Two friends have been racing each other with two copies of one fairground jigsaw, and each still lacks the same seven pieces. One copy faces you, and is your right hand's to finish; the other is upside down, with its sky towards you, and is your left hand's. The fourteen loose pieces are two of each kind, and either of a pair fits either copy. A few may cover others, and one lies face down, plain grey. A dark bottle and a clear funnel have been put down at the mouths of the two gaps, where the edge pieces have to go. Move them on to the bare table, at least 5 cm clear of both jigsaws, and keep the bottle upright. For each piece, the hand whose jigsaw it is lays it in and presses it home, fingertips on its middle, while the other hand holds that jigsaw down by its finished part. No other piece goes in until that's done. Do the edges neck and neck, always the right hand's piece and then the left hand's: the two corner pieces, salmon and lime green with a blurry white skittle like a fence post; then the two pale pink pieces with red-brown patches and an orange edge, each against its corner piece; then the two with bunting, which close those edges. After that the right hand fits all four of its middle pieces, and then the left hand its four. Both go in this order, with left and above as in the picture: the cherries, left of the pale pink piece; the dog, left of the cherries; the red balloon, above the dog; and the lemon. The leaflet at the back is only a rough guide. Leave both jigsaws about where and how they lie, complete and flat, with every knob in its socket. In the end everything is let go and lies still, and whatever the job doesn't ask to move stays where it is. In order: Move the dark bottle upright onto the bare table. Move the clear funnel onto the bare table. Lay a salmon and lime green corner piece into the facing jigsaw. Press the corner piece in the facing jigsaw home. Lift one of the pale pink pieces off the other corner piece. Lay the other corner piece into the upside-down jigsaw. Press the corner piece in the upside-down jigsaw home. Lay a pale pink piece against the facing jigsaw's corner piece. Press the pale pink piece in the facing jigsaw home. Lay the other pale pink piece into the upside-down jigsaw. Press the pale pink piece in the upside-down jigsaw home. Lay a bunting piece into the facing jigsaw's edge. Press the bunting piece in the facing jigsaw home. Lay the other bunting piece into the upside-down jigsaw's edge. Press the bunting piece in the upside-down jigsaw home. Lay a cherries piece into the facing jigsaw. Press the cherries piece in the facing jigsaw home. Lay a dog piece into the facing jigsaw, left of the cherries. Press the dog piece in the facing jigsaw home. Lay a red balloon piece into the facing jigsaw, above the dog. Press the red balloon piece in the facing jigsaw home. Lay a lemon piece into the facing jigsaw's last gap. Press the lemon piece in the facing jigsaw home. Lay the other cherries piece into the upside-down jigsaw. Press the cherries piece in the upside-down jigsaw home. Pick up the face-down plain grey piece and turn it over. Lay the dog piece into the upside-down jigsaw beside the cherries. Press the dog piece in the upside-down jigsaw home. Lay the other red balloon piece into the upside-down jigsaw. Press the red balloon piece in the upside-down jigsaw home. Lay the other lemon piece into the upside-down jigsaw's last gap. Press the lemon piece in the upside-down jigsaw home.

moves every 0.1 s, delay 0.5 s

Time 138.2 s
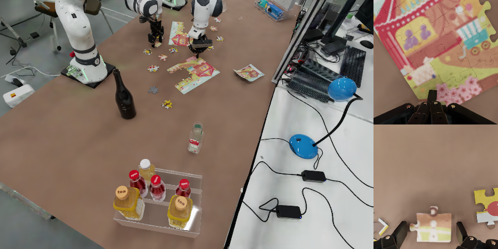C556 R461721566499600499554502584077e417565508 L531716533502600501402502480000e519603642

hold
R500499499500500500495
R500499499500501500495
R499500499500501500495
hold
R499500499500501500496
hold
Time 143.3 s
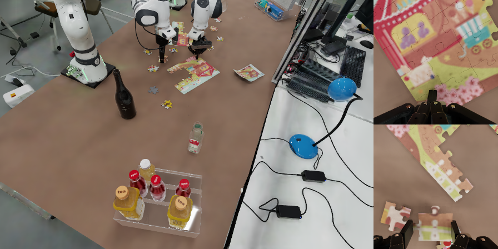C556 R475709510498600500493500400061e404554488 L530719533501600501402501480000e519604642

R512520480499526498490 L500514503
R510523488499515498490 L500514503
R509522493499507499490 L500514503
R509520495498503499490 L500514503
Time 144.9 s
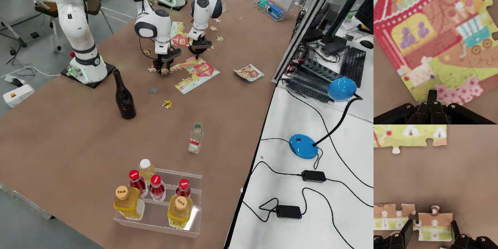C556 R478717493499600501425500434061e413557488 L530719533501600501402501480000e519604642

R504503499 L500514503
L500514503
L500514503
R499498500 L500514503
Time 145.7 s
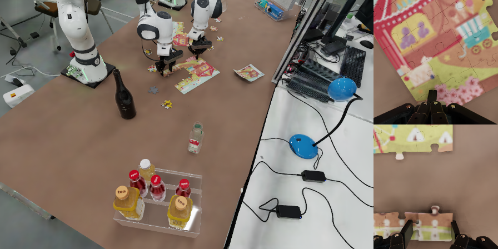C556 R482720493500600500425500434061e416559489 L530719533501600501402501480000e519604642

R499498501 L500514503
R499498500 L500514503
R499498500 L500514503
R499498500 L500514503
R499498500 L500514503
R498498500 L500514503
R498499500 L500514503
R497500500 L500514503
R497500500 L500514503
R497500500 L500514503
L500514503
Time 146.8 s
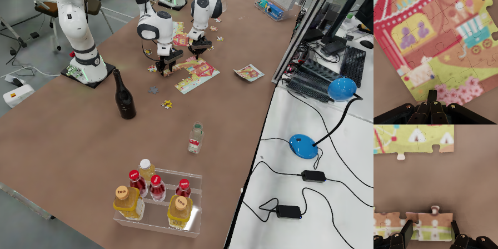C556 R482719493501600500425501434061e416559489 L530719533501600501402501480000e519604642

L500514503
L500514503
L500514503
L500514503
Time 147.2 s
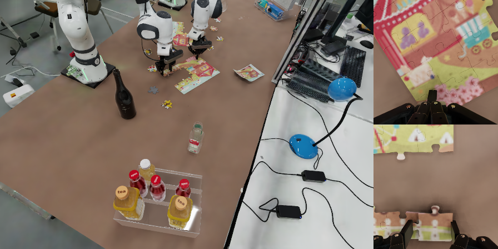C556 R482719493501600500425501434061e416559489 L530719533501600501402501480000e519604642

R501501500 L500514503
R501503500 L500514503
R501503500 L500514503
R501503500 L500514503
R501503500 L500514503
R501503500 L500514503
R501503500 L500514503
R501503499 L500514503
R501503499 L500514503
R501502499 L500514503
R501502499 L500514503
R502501500 L500514503
R503500500 L500514503
R503500500 L500514503
R502500500 L500514503
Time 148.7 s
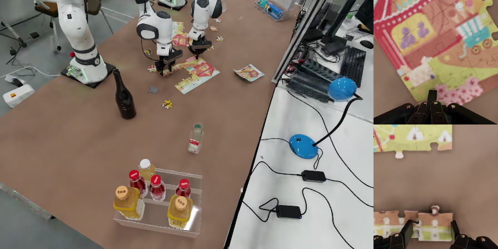C556 R481719493500600501425501434061e416559489 L530719533501600501402501480000e519604642

L500514503
L500514503
L500514503
L500514503
R500500500500501500490 L500514503
L500514503
L500514503
L500514503
L500514503
L500514503
L500514503
L500514503
L500514503
R500500500500501500514 L500514503
L500514503
L500514503
R500500500500500500496 L500514503
R500500500500500500488 L500514503
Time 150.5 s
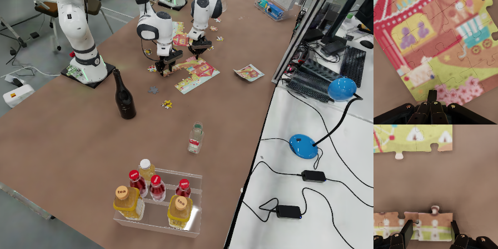C556 R481720493500600501425501434061e416559489 L530719533501600501402501480000e519604642

R500500500500500500488 L500514503
L500514503
L500514503
L500514503
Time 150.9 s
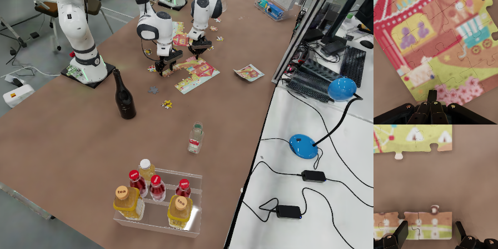C556 R481720493500600501425501434075e416559489 L530719533501600501402501480000e519604642

L500514503
R500496500500500500505 L500514503
R500492500500500500505 L500514503
R499489498500500500460 L500514503
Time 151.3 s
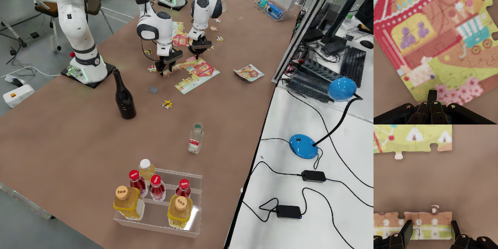C556 R481720493500600501425501434062e416559489 L530719533501600501402501480000e519604642

R497487496500500500460 L500514503
R496488496500499500460 L500514503
R494491498500499501460 L500514503
R492494499500499501460 L500514503
R491496499500498501464 L500514503
R491497499500498501473 L500514503
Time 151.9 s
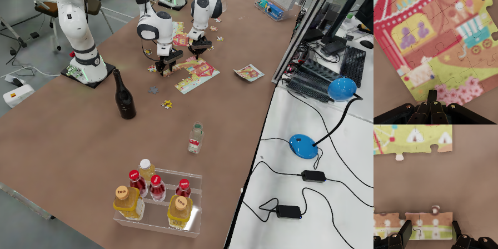C556 R482719493501600501424501435060e416559489 L530719533501600501402501480000e519604642

R492498499500498501483 L500514503
R493499499500498501492 L500514503
R493499500 L500514503
R494500500 L500514503
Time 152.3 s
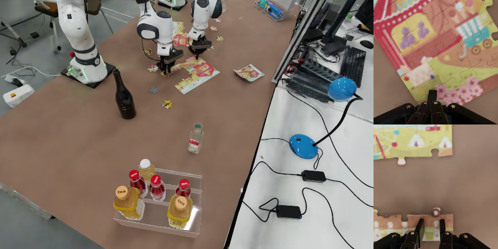C556 R483718492502600501424502435022e415559489 L530719533501600501402501480000e519604642

R494501500 L500514503
R494501500 L500514503
R493502500 L500514503
R493503499 L500514503
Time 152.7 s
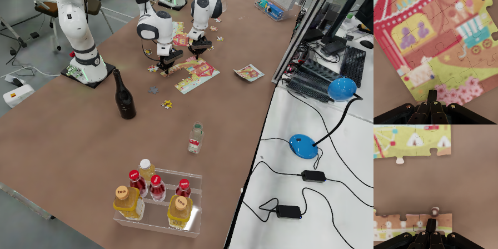C556 R482719492501600501424502435000e416559489 L530719533501600501402501480000e519604642

R493503499 L500514503
R493504499 L500514503
R492506499 L500514503
R491507499 L500514503
R490509499 L500514503
R490509499 L500514503
R490509499 L500514503
R490509499 L500514503
R490509499 L500514503
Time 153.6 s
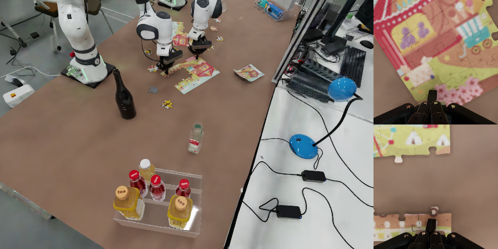C556 R482719492501600501424502436000e416559489 L530719533501600501402501480000e519604642

R490509499 L500514503
R490509499 L500514503
R490509499 L500514503
R490509499 L500514503
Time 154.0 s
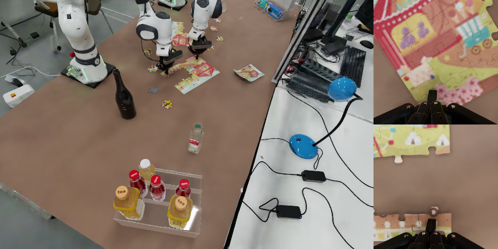C556 R482719492502600501423502436000e416559489 L530719533501600501402501480000e519604642

R495502499 L500505502
R500495500 L500496500
R500490500500497502500 L500490500500499500540
R499485500500496502500 L500485501500498500540
R501475510499489502500 L504475512500488500540
R503466520499481502500 L509467524500479500540
R509466542499472501500 L517468547501466500540
R514470558500466501500 L524472567501457500540
R517480569499461502500 L529480583501452499535
R519489573499459502500 L529485592502449499526
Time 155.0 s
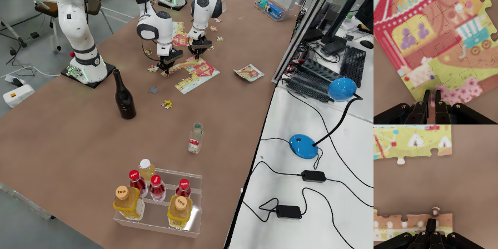C556 R483718492502600501425502434000e414558489 L531717533501600500402501478020e519601643

R522496573498458502500 L528487596502448499518
R524502571497458502500 L525488595501448499509
R527505570497458502500 L524487593501447499500
R528506570497458502500 L523487591500447499500
